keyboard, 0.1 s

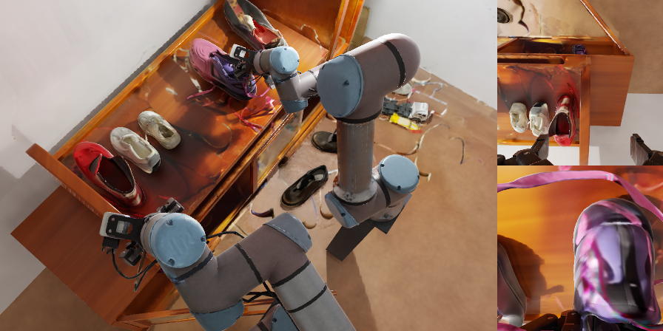R -30 1191 922, -45 73 51, -71 5 -70, 10. L -216 870 248, -38 87 31, -61 1 -79, 88. Camera 1871, 0 91 41, 100 0 0

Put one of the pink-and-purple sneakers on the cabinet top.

R> a2 f4 w1 x10
